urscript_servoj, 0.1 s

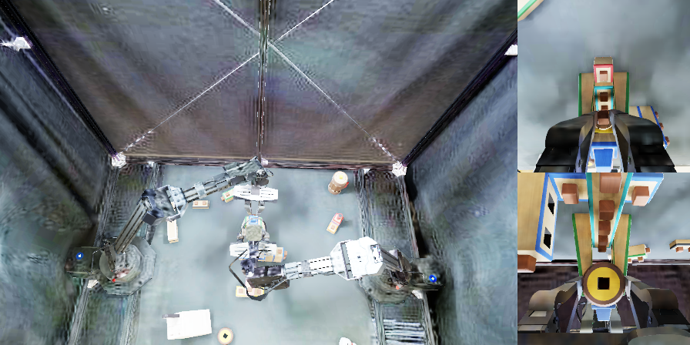R joints 8 31 -7 -57 80 116, 105 15 117, 83 3 -55, -3 100 1, 51. L joints 30 37 -32 -17 95 -59, 174 13 119, -34 2 -94, -5 -100 0, 11. Camera -220 6 1246, 44 0 -90, 3 -100 2
servoj([0.1323, 0.5451, -0.1159, -1.0016, 1.4027, 2.0199]) # right
rq_move(43) # right
servoj([0.5176, 0.6442, -0.5565, -0.3019, 1.6542, -1.0318]) # left
rq_move(210) # left

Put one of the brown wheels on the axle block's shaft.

servoj([0.1180, 0.6221, -0.1828, -1.0203, 1.4692, 2.0562]) # right
rq_move(213) # right
servoj([0.4930, 0.6503, -0.5552, -0.3172, 1.6580, -1.0319]) # left
rq_move(255) # left
